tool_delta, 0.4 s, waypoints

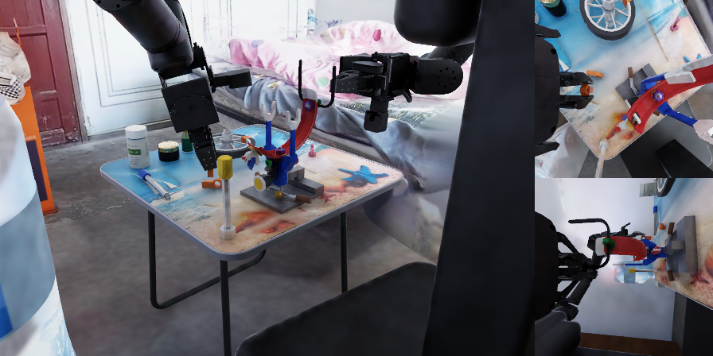R 147 224 990, -75 -2 -66, 66 0 -75, 5. L -124 374 943, 23 97 2, 11 0 -99, 22. Camera 461, 0 40 92, 100 0 0

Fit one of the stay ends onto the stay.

R500500500500500500495 L612495388492501533478
